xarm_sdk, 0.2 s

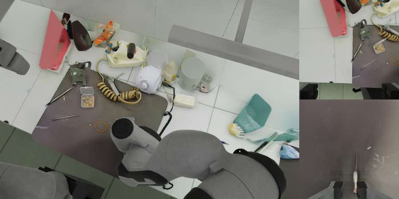R 269 119 27, -1 -2 -100, 88 48 -2, 17. L 308 553 337, 4 0 -100, 3 -100 0, 78. Camera 112 -33 1105, 33 14 -93, 39 -92 0
right.set_servo_cartesian([269.1, 119.4, 26.5, -178.7, 0.8, 118.9])
right.set_gripper_position(187)
left.set_servo_cartesian([308.3, 552.8, 337.2, -180.0, -2.2, 2.0])
left.set_gripper_position(850)

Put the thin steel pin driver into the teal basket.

right.set_servo_cartesian([272.7, 128.1, 15.7, -179.1, 0.1, 119.5])
right.set_gripper_position(212)
left.set_servo_cartesian([308.2, 552.7, 337.2, -179.9, -2.2, 2.0])
